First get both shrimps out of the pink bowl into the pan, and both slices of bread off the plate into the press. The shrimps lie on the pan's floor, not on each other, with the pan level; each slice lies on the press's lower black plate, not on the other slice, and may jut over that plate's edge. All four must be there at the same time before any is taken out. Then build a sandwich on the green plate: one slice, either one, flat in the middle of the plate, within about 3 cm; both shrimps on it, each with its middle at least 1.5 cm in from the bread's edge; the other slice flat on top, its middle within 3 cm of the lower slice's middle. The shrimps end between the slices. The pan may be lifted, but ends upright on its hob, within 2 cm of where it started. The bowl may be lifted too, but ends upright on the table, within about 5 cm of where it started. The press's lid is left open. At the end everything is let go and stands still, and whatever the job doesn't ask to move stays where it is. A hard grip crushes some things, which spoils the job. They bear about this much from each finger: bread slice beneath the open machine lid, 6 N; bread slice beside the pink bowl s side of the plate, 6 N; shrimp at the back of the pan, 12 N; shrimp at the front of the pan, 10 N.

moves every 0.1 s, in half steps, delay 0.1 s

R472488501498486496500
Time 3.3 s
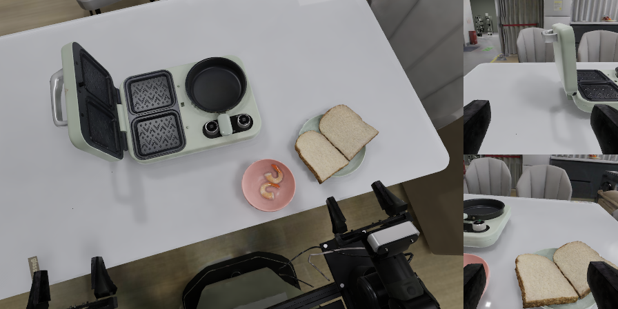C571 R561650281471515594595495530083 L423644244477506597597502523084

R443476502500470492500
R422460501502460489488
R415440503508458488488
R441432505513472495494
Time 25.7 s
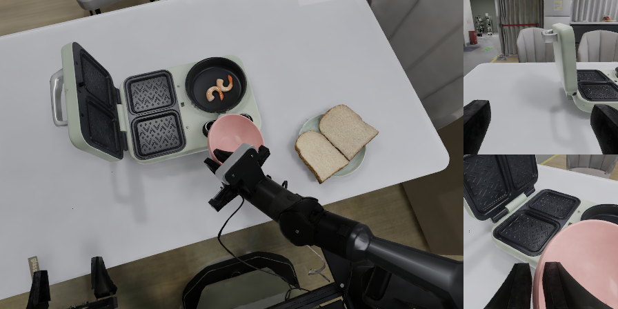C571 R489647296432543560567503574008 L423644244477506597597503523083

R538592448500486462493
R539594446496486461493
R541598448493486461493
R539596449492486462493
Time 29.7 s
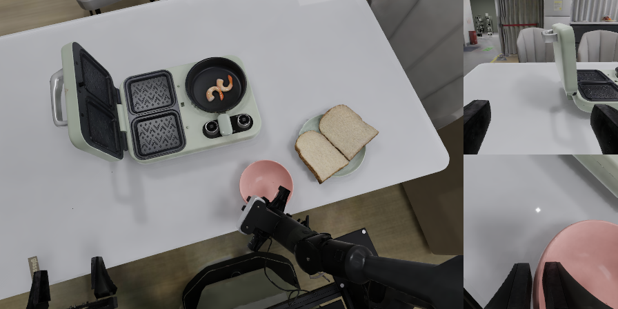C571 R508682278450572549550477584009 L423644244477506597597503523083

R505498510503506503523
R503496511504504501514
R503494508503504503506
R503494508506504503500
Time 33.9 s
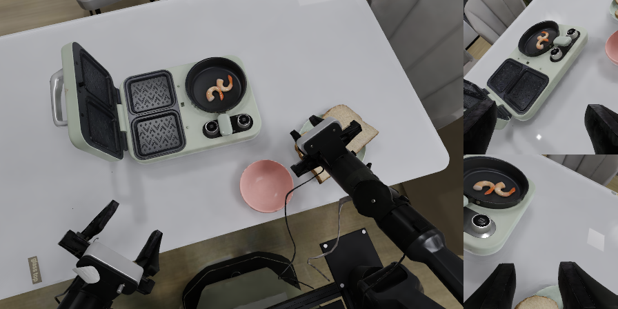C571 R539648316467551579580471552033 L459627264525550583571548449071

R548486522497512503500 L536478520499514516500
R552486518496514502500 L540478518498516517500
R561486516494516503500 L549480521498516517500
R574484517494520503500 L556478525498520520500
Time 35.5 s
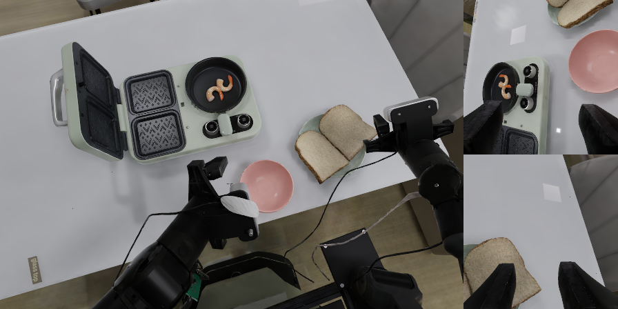C571 R586645319507560579595473513033 L500630282533568565519563425062

R552494491497524506500 L544480508506512514500
R551494490497524506500 L543482507508512512500
R556494487497526506500 L548482507508514512500
R564494483497530506500 L560484509509516514500
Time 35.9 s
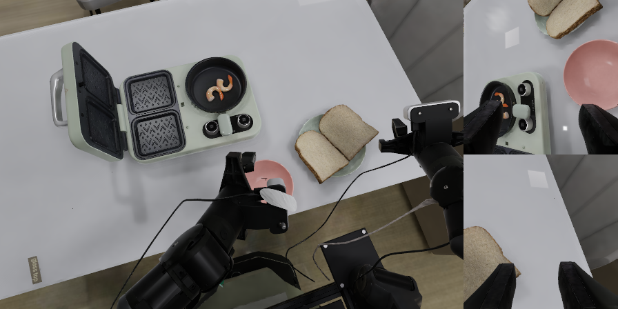C571 R595645316516563576596474502033 L510634285532571562508564423062

R549494488499522504500 L543476504509512511500
R527494498500514503500 L541478503509512511491
R509494505501506501500 L544478505510512512491
R502492507 L554482506510514512500
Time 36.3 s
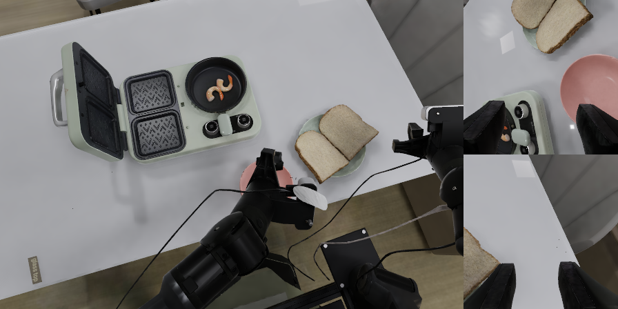C571 R602645313524565572596474491033 L523641288531574560493564424054

R497492509 L537474501510510510500
R496492510 L534474502510510510500
R496492510 L538474503510512510500
R496496507 L547478505512514511500
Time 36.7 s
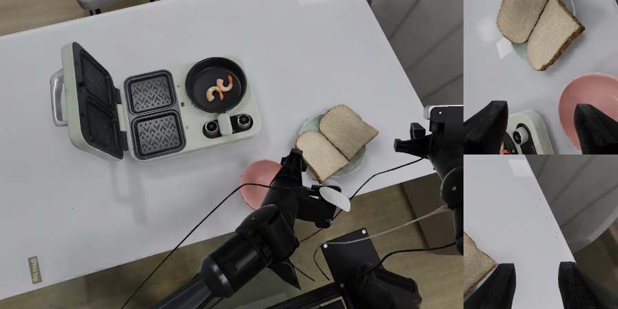C571 R603644313525564572596474490033 L533648290530576558481564426054

R497500506 L531468502510510507500
R499500504 L530470500512510508500
R499500504 L533472503513510507500
L540474504514512508500
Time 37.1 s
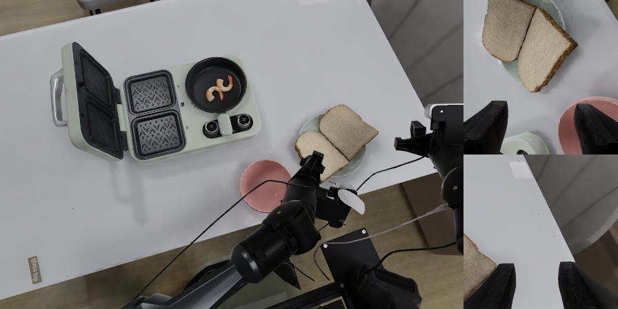C571 R602644314525564573596475489033 L541656291529577556471563428053

R500504503 L528464502512510505500
L523456502512508505492
L516446504511506502492
L513440501511504500500
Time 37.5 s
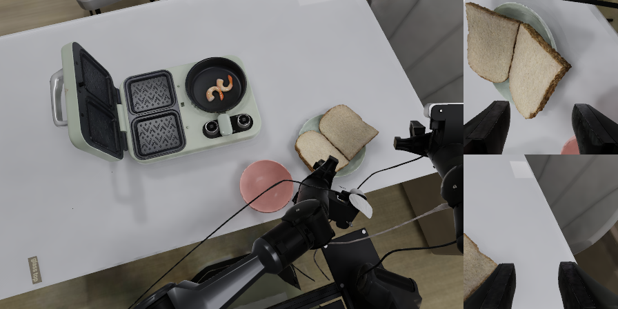C571 R602644314525565572596475490033 L549666292528579555460562433046

L508438500511504500500
L506430500510502498500
L503424500511502497500
L500420500511500497500
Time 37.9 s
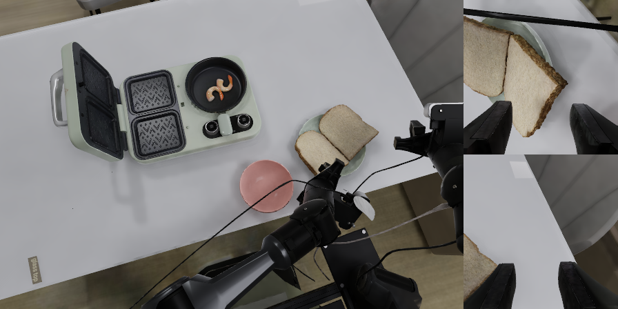C571 R602644314525564573596475490033 L552671293528579554455561434046

L500418500511500497500
L500416500511500497500
L500416500510500495500
L496412499510498495500
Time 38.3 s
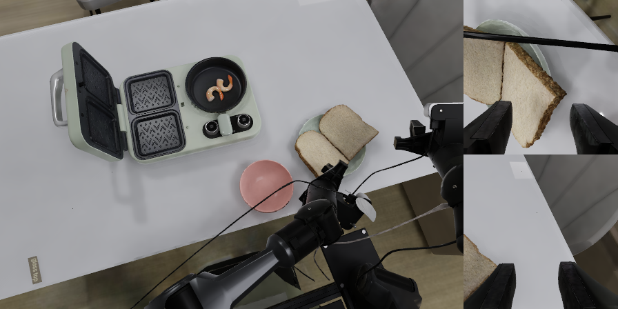C571 R602644314525564573596475489033 L555674293528579554452560436046

L493408499508498494500
L490404499510496493500
L489402498510496493500
L489400498508496491500
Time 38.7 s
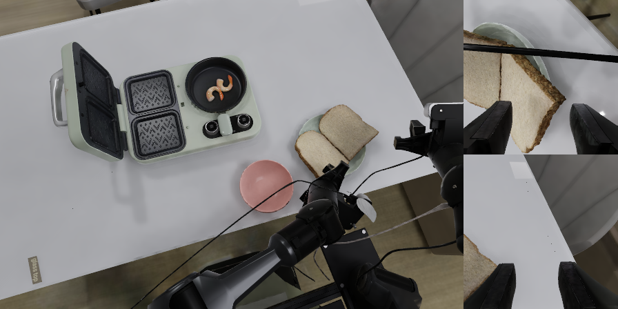C571 R602644314525564573596475489033 L555675293527579554451560437046

L489402498508496491500
L490406499508496491500
L494416500508498491500
L497438500507498493500
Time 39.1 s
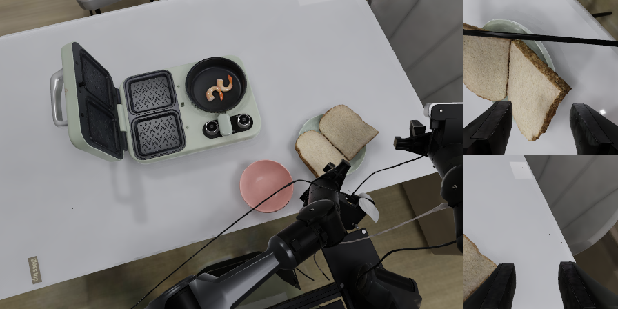C571 R602644314525564573596475489033 L554669293527578556452561437046

L499466501503498494500
L499488501
hold
hold
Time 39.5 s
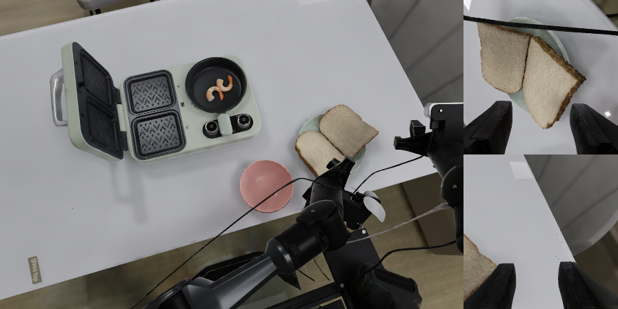C571 R602644314525564573596475489033 L554663293529576558454564438046

hold
L503524503501494501500
L504546504501488501500
L506564505503484503500
L509578505502484504500
L509574508502488504500
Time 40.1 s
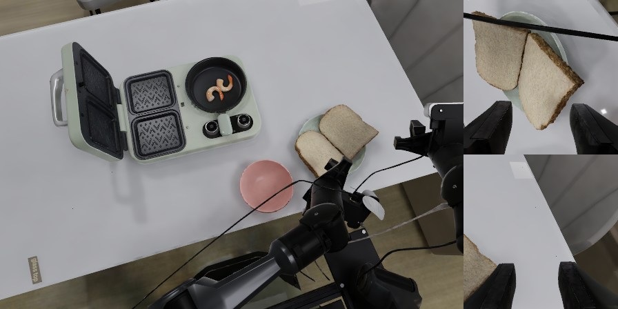C571 R602644314525564573596475489033 L554667294525576560459565436046

L510562512502490504500
L509544517503494503500
L508534518
L502530518
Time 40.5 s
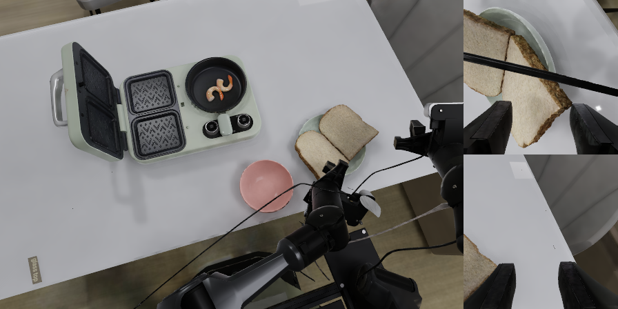C571 R602644314525564573596475489033 L556677295521576562462565434046

L501530520
L499532521
L502538518500502506500
L500500500500500500500
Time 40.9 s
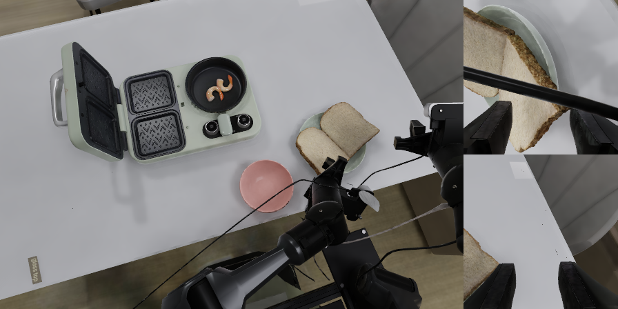C571 R602644314525564573596475489033 L556679298521575563463565434046

L500500500
hold
hold
hold
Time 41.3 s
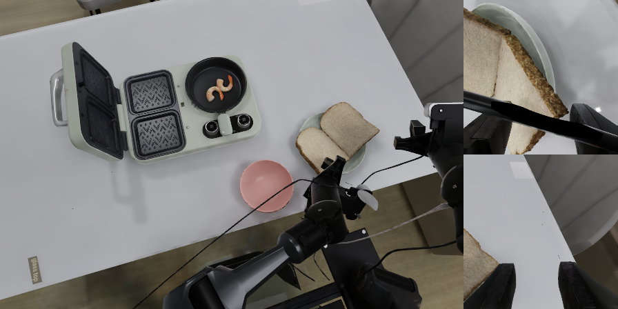C571 R602644314525564573596475489033 L556680298521575562464565433046

hold
hold
hold
hold
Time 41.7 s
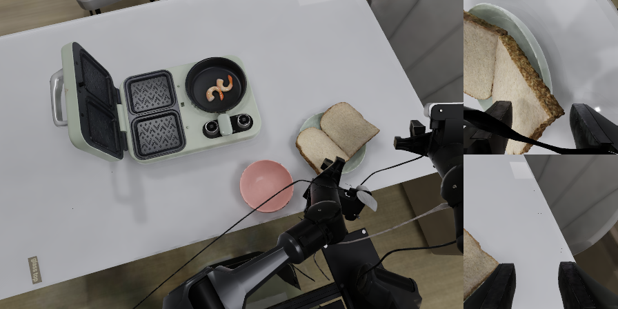C571 R602644314525564573596475489033 L556681298521576562464565433046

hold
hold
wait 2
L500504503507502501500
L500506506514504502500
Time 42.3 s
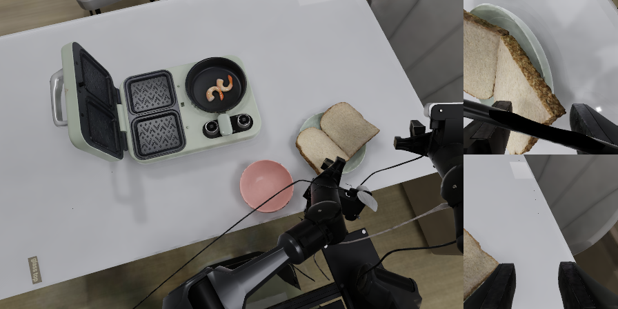C571 R602644314525564573596475489033 L556680298521575563463565434046

L503510508514504499500
L505510510511502500500
L507508510507502498500
L506508508
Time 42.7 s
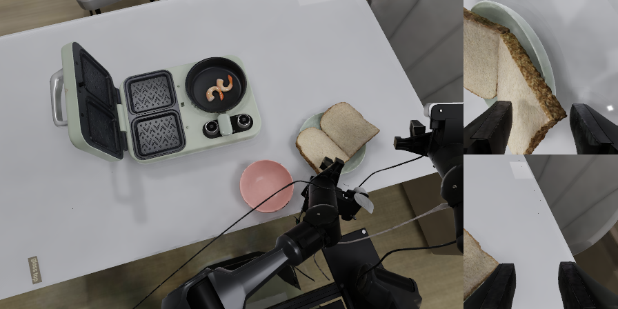C571 R602644314525564573596475489033 L556681300522570568463570440046

L503510506
L502512504503500500500
L502508504511500497487
L502504504520502494487
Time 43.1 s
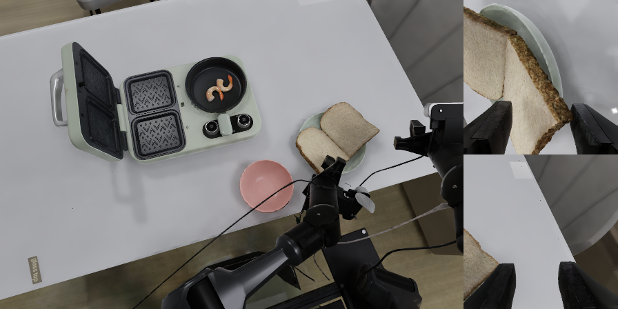C571 R602644314525564573596475489033 L557681301524569569463572441043

L502492504529502489487
L506474503538502483493
L504466504538502483500
L500468508536500485500
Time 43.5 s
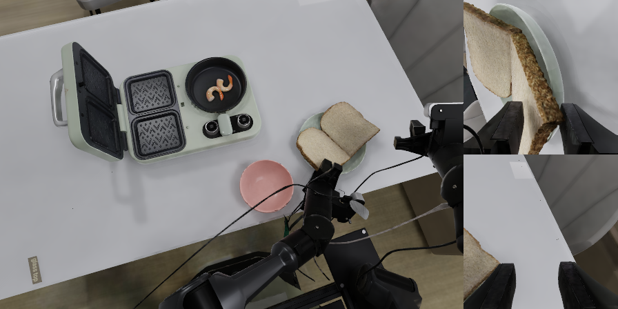C571 R602644314525564573596475489033 L558680301531553579468584456027

L496474510526496489500
L493476507520494494500
L492482506513492498484
L487484505508490500484
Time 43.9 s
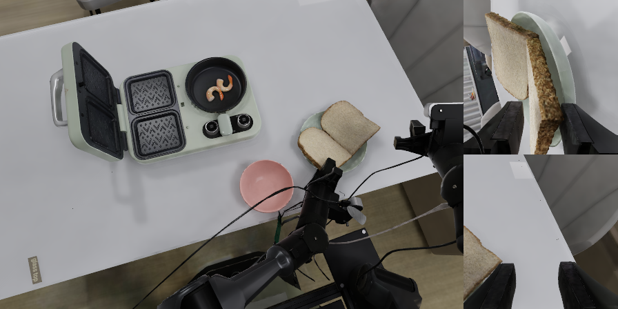C571 R602644314525564573596475489033 L559679302536545582471589464020

L487476505507490501492
L487466505507490501500
L486450503507490504500
L486438503506490503500
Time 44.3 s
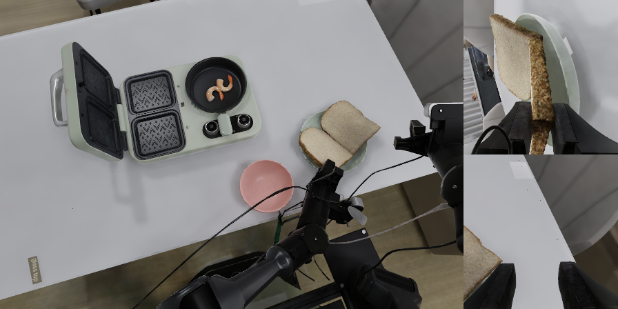C571 R602644314525564573596475489033 L559677301537544582471589465013

L485448505506490503500
L486460506507488501500
L486474509507488501500
L483482512507488501500
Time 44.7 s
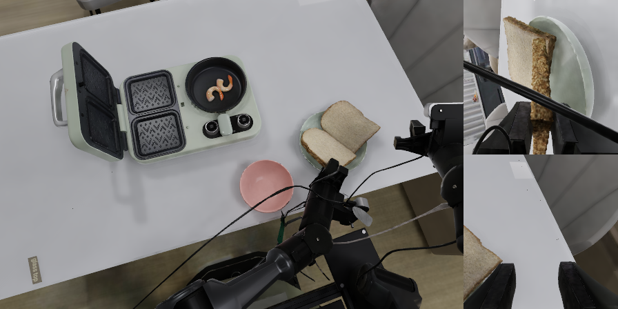C571 R602644314525564573596475489033 L560672300537545581471589465012

L483482512507488501500
L483482512507488501500
L486484512507490501500
L490488507504492501500
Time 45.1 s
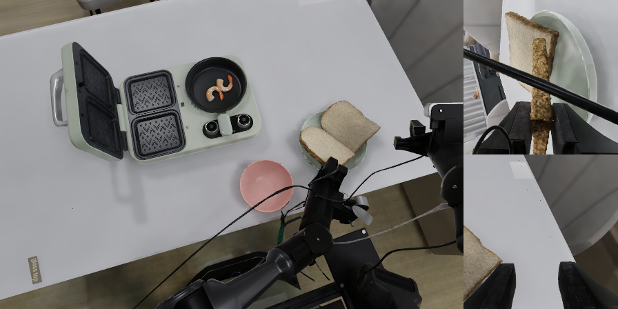C571 R602644314525564573596475489033 L558671301535544583471589465012

L494494503
hold
hold
hold
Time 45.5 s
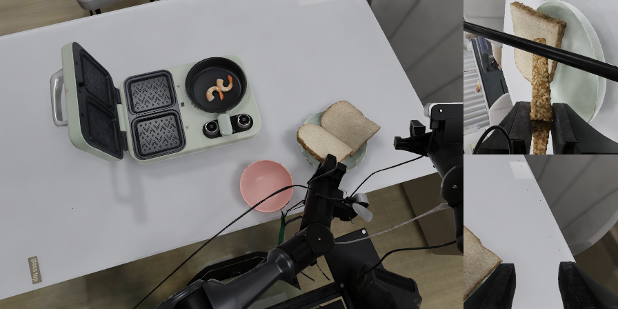C571 R602644314525564573596475489033 L557669302533542585472590466012

L503502497
hold
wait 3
L474472519501490490500
L445444542501480482500
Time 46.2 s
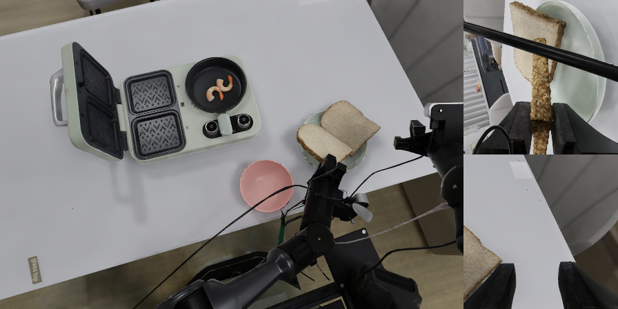C571 R602644314525564573596475489033 L557669302533542585472590466012

L426438554501474482500
L412444566501470484500
L404460571500470489500
L399476570498470493500
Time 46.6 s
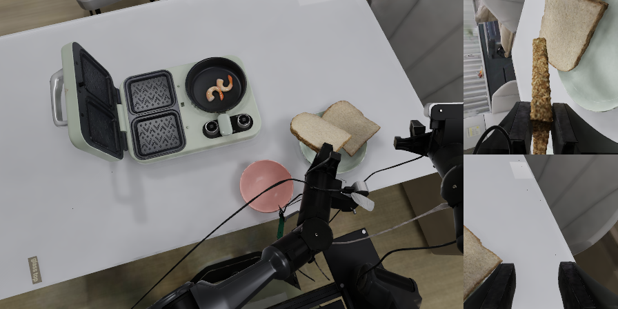C571 R602644314525564573596475489033 L549657308527538589486593465012

L401482566500472494500
L401482566500472497500
L428492548500480497500
L425494545500482500500
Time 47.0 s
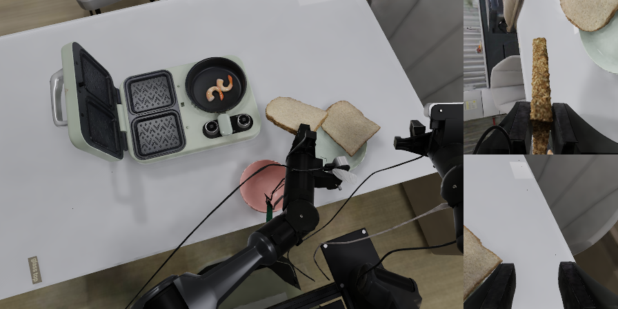C571 R602644314525564573596475489033 L537653317515537592494593464012

L418494547499480501500
L404492553499476501500
L421496544500480503500
L417498546500480503500
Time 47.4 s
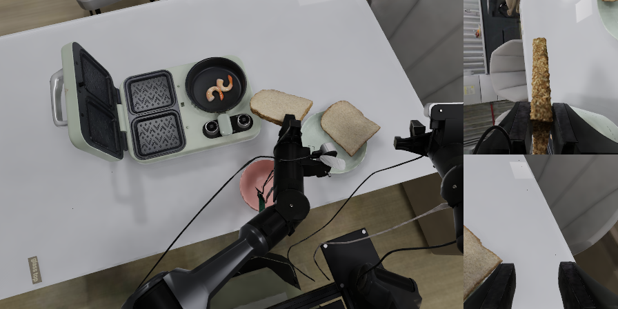C571 R602644314525564573596475489033 L529651321509537593498593463012

L408500546500478503500
L401500548499478504500
L421502538499482504500
L416504537499480504500
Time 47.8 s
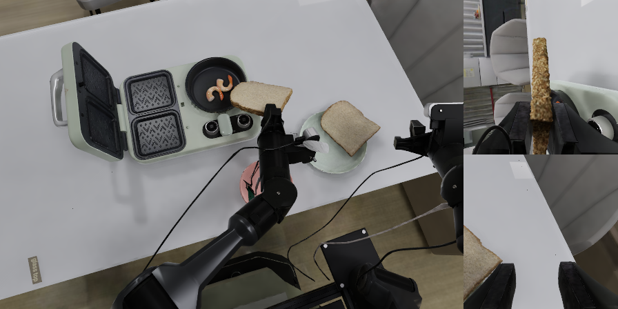C571 R602644314525564573596475489033 L519649326500537593501593464012

L405504537499478504500
L398502539499476504500
L419504531499482504500
L413504531499480504500
